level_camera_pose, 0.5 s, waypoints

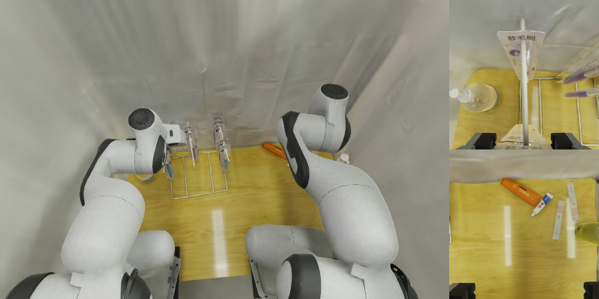R 283 779 435, 1 100 -2, 100 0 8, 78. L -242 817 451, -7 97 23, 99 3 16, 41. Camera 1126, 0 88 48, 100 1 0
R571695359501600498600500508078 L439704363493597523599503516041

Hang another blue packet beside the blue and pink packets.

L448703332500600503599500515036
